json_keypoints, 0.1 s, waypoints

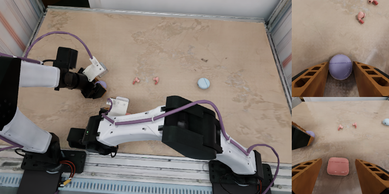R 171 97 49, 80 -15 -58, -18 -98 0, 76. L 299 208 18, 39 -46 -80, -75 -67 2, 49. Camera -125 8 716, 48 1 -87, 6 -100 2
{"right": {"points": [74.8, 114.9, 118.5, 179.6, 144.1, 48.5, 161.8, 49.4, 48.7]}, "left": {"points": [252.6, 263.4, 113.7, 273.3, 185.4, 18.4, 325.0, 231.4, 17.1]}}

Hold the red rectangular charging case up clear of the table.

{"right": {"points": [67.8, 117.8, 103.9, 171.7, 148.4, 33.0, 154.6, 52.6, 33.3]}, "left": {"points": [251.7, 263.6, 113.2, 274.9, 186.8, 18.3, 322.9, 229.6, 17.2]}}
